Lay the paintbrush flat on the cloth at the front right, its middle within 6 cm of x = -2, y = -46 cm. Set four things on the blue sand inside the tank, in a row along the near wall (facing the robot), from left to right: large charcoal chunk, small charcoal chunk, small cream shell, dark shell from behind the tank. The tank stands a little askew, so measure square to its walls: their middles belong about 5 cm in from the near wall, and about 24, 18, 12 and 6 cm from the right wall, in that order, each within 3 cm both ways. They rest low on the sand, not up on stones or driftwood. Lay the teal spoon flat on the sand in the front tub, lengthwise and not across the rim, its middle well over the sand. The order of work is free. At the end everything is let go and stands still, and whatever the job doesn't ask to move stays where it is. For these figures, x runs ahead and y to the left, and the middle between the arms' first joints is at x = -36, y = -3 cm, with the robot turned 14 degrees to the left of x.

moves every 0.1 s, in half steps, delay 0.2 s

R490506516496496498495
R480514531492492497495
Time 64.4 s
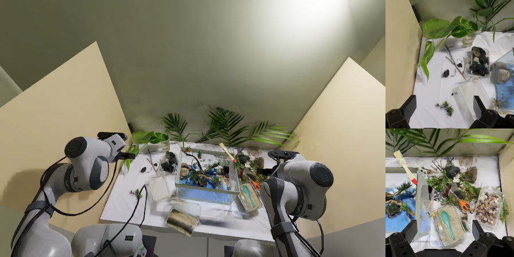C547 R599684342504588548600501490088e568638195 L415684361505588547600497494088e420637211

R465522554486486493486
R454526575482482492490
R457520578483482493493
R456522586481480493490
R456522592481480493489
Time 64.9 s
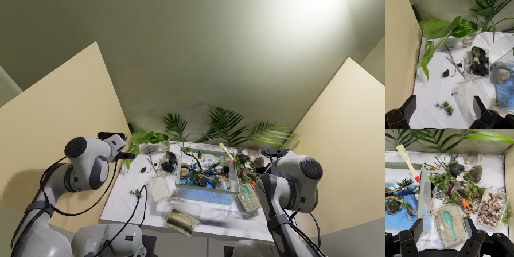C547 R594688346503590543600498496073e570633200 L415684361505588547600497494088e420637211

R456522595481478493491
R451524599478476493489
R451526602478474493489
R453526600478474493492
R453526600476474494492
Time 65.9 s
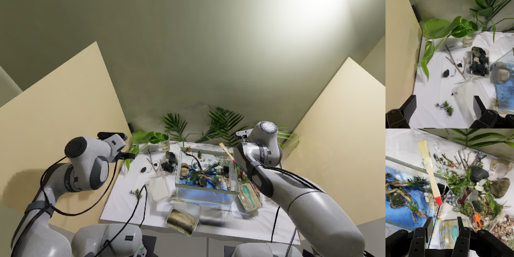C547 R577700374501598521597493524042e577611242 L415684361505588547600497494088e420637211

R463516570480478499500
R468512563484480500500
R471508555484482500500
R471504549486484502500
R470502545486486502500
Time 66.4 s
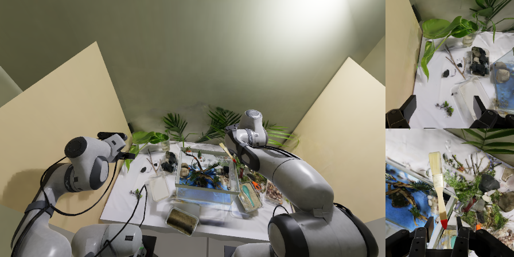C547 R570705386501599510593495537040e576610263 L415684361505588547600497494088e420637211

R472502541489488502500
R475502535490488504500
R478500530491490502500
R480498526493490504500
R481496524493492504500
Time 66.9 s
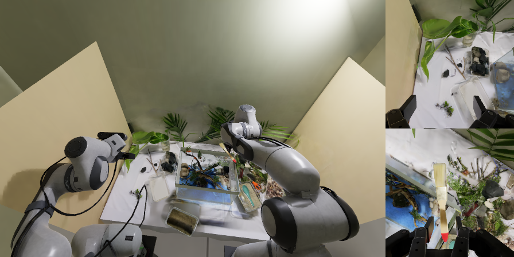C547 R567707393501600504590497543040e575612273 L415684361505588547600497494088e420637211

R480496523493492504500
R483496520493492504500
R485494516494494502500
R488494511495496504500
R490492506497496503500
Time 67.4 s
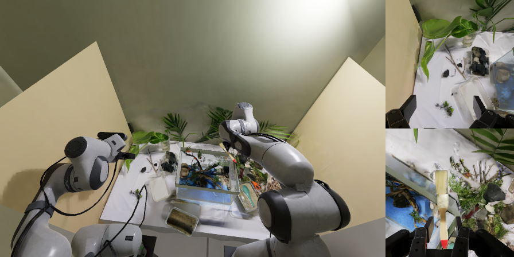C547 R565708396501600502589498546040e575613278 L415684361505588547600497494088e420637211

R491490505
R490490504
R490490504
R491490502
R491490502
R491490502
R491490502
R491490502
R493492504
R495496504
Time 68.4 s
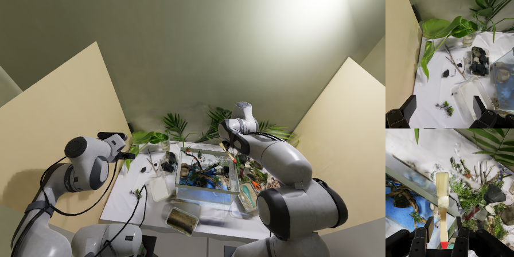C547 R565708396501600501588499547040e575613279 L415684361505588547600497494088e420637211

R497500503
hold
hold
hold
hold
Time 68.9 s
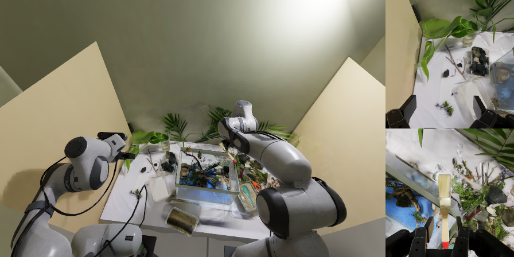C547 R564707397500600500588500548040e575614280 L415684361505588547600497494088e420637211

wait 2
R502504499
R502510496
R502512496
R502518493
R501522492
R501524492
R501526492
R500526494503498500500
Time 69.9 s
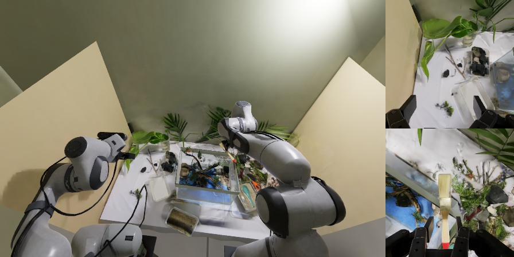C547 R564709396500600499588500548040e575614281 L415684361505588547600497494088e420637211

R500524494
R500526497
R500526497
R500526497
R500526497
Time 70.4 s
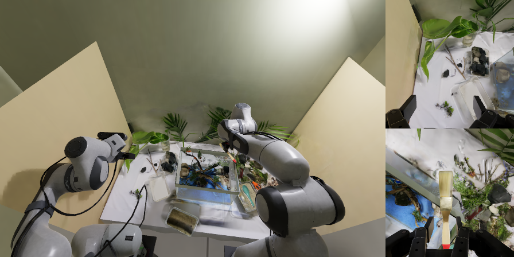C547 R564712395500600498588501548040e575614281 L415684361505588547600497494088e420637211

R500528500
R500526500
R500526500
R500526500
R500524500
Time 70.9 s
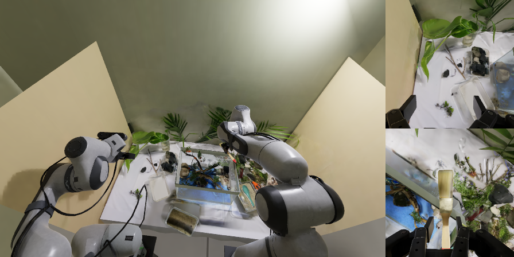C547 R564715395500600498588501548040e575614282 L415684361505588547600497494088e420637211

R500522500
R500522500
R500520500
R500518500
R502518499
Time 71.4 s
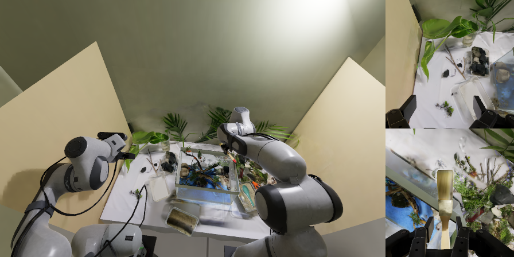C547 R564718395500600498588501548040e574614283 L415684361505588547600497494088e420637211

R502518499
R502518499
R502518499
R500518500
R500518500
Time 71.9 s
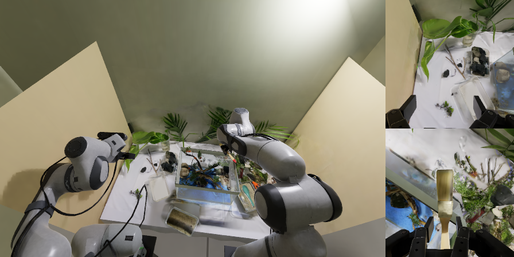C547 R564719395500600498588501548040e574615283 L415684361505588547600497494088e420637211

R500518500
R502518499
R502520499
R502522499
R500524497
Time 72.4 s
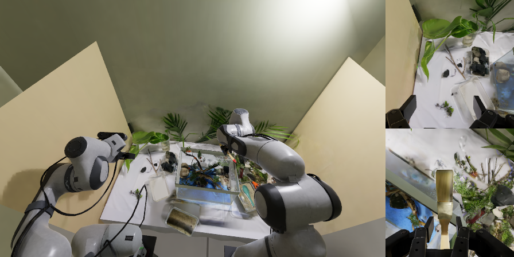C547 R564720395500600498588501548040e574615283 L415684361505588547600497494088e420637211

R502526496
R500526494
R501526492
R501526492
R501524492
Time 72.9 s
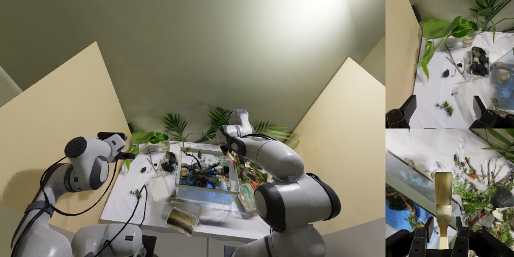C547 R564721396500600499588501548040e574615284 L415684361505588547600497494088e420637211

R501524492
R501524492
R501518492
R501514492
R501512492503500500460
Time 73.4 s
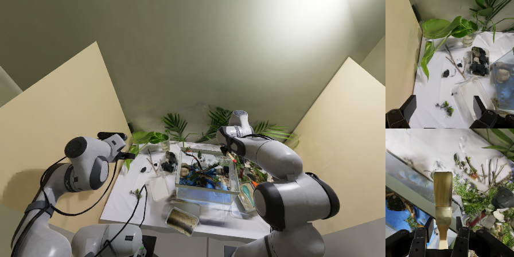C547 R564723396500600499588501548040e574615285 L415684361505588547600497494088e420637211

R501512492503500500460
R501512489503500500463
R501512489503504500465
R501512489503506500465
R501512489503506500465
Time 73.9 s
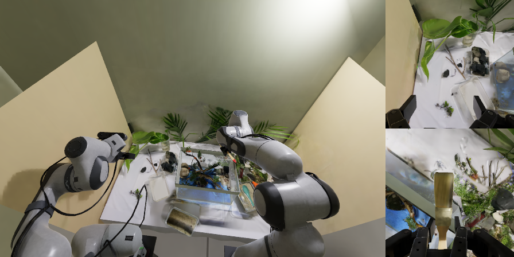C547 R564723396500600499586501551035e574615285 L415684361505588547600497494088e420637211

R501512489503506500490
R501512489503506500490
R501512489503506500490
R501512489503506500490
R501512489503506500490
R501512489503506500490
R501512489500506500490
R501512489500506500490
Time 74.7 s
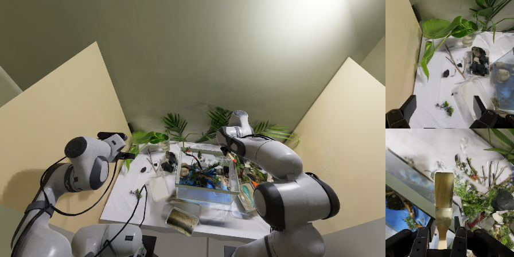C547 R564723396500600499586501551034e574615285 L415684361505588547600497494088e420637211

R501512489500506500490
R501512489500506500490
R501512489500506500490
R501512489500506500490
R500500500500500500490
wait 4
R500500500500502500514
R500500500500502500512
R500498500500502500512
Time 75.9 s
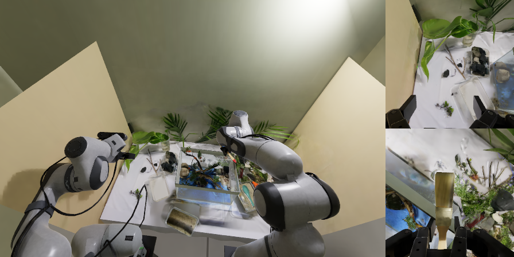C547 R564723396500600500586501552034e574615285 L415684361505588547600497494088e420637211

R500498500500500500506
R500488500500502500500
R500480500502504499500
R499472498502506499500
R499464498502508499500
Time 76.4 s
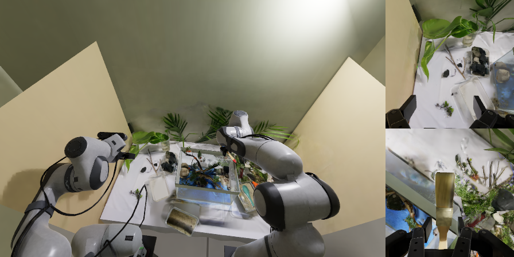C547 R563724396499600499586501551046e574615285 L415684361505588547600497494088e420637211

R499466498
R499470498
R499476498
R499482498
R500486500
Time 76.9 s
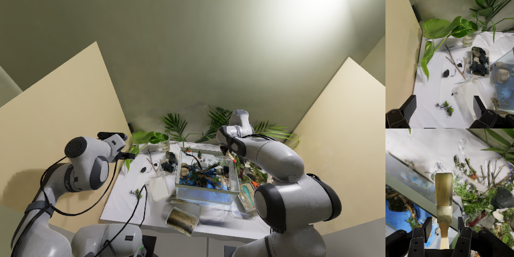C547 R563721396499600500588501548046e574615283 L415684361505588547600497494088e420637211

R502490499
R503494500
R503496500
R503496500
R503496500
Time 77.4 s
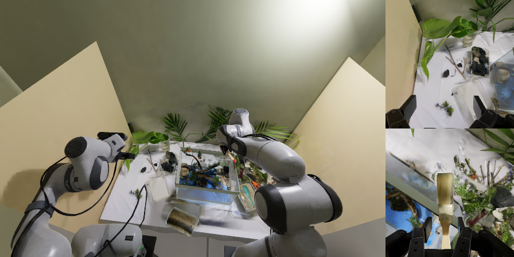C547 R563719396499600500588501547046e574614283 L415684361505588547600497494088e420637211

R503496500
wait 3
R503500500500498500460
R503502500500498500460
R503502500500498500460
R503502500500498500467
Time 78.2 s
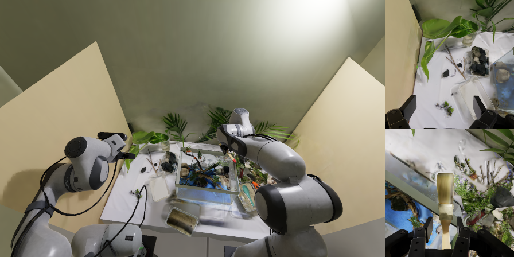C547 R563719396499600500588501547038e574614283 L415684361505588547600497494088e420637211

R503502500500498500476
R503502500500498500478
R503502500500498500478
R503502500500498500478
hold
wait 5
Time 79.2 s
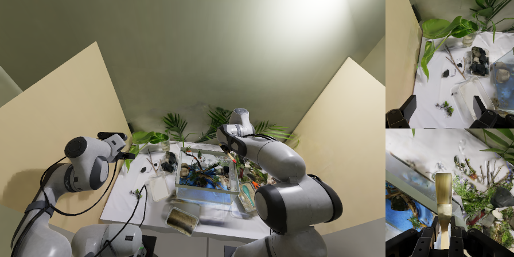C547 R563719396499600500588501548022e574614283 L415684361505588547600497494088e420637211

hold
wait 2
R500488500
R500474500
R500444500
R500416500
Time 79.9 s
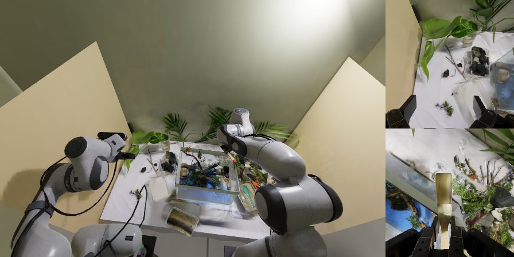C547 R563719396499600500588501548022e574614282 L415684361505588547600497494088e420637211

R511404491502504499490
R520404480502510499490
R536450463500516500490
R549494449500522500490
R555530441500526500490
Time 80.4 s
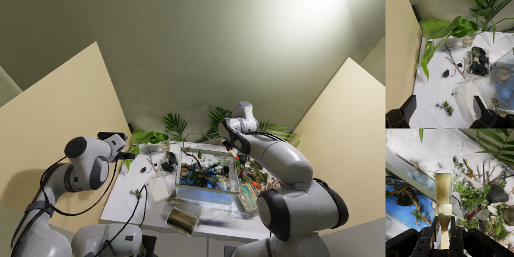C547 R565707395499600500588501547022e575613278 L415684361505588547600497494088e420637211

R554552431500526500490
R552556432503526500490
R550554432504526502490
R533536450506522500490
R534532448507520502490
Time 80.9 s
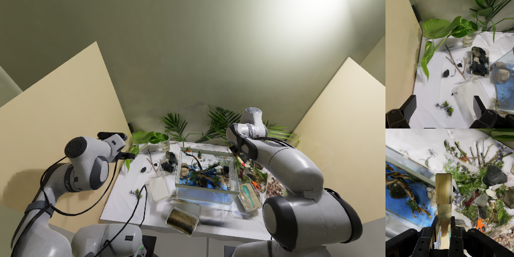C547 R576712385500600497593502538022e577612272 L415684361505588547600497494088e420637211

R536534447508518501490
R545540439508518501490
R534530451506516500490
R537532446506514500490
R542534445506512500490
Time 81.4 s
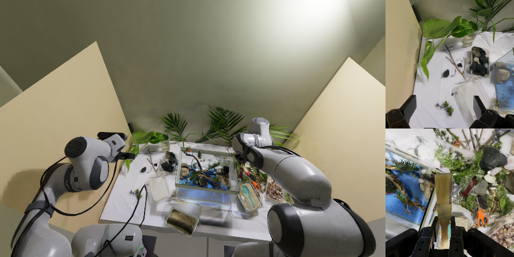C547 R584720376499600497595502530022e578611266 L415684361505588547600497494088e420637211

R551538439507512499490
R541528450507508499490
R544526448507504499490
R547526445506502498490
R554530437506500498490
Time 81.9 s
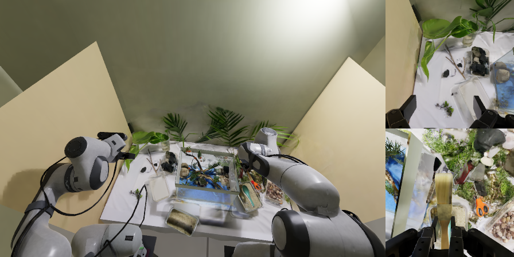C547 R592727366498600497597503523022e579610260 L415684361505588547600497494088e420637211

R543522452506500498490
R543524449509498498490
R546524446509498498490
R555528438509496498490
R544520450507498499490
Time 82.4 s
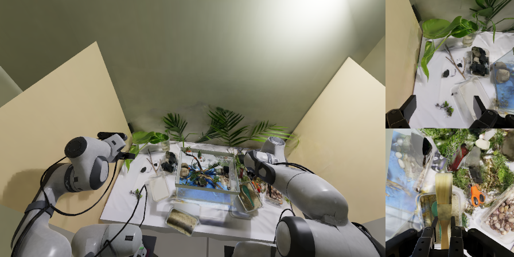C547 R601732356498600496597503523022e579610255 L415684361505588547600497494088e420637211

R544522448507498499490
R546522446507496499490
R553528440507496496490
R541522453507496496490
R544522450509496498490
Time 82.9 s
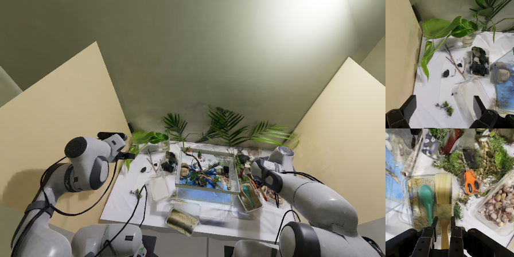C547 R610738346498600497597503525022e580610251 L415684361505588547600497494088e420637211

R546524449507496499490
R555528441507496499490
R543520455507498499490
R543524452506498498490
R544526450507498496490
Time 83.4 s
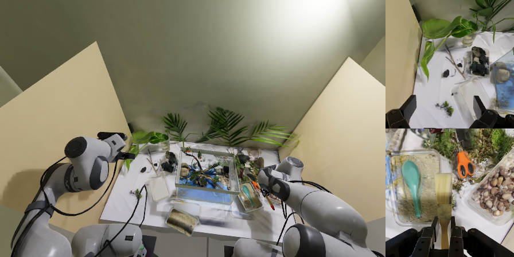C547 R619743335498600497596503527022e580610247 L415684361505588547600497494088e420637211

R552532444507498496490
R541524456507498499490
R541528456507502499490
R544534456506504498490
R550544448506504498490
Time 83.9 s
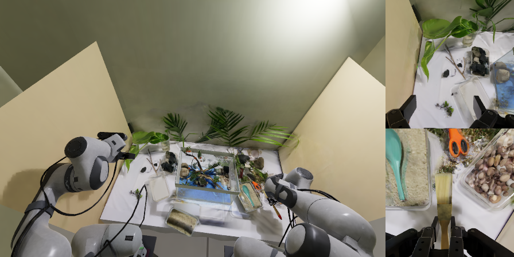C547 R627749325498600497596503528022e581611246 L415684361505588547600497494088e420637211

R541538459505504496490
R532556467503514497490
R524570476503522497490
R518568484500524497490
R508572488500522497490
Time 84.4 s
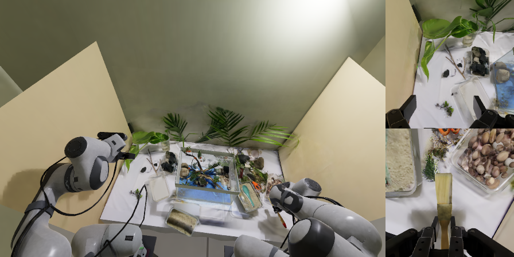C547 R634755317498600499597502524022e583611248 L415684361505588547600497494088e420637211

R500566494500518497490
R496560498502516499490
R494552500502512499490
R494542502503510497490
R495536504503506497490
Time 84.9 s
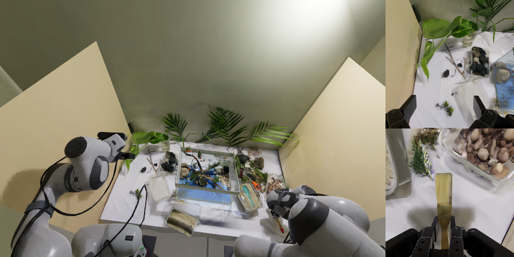C547 R634767313498600498599502516022e588611259 L415684361505588547600497494088e420637211

R497530503504504499490
R498524504
R500522503
R500522503
R500522503
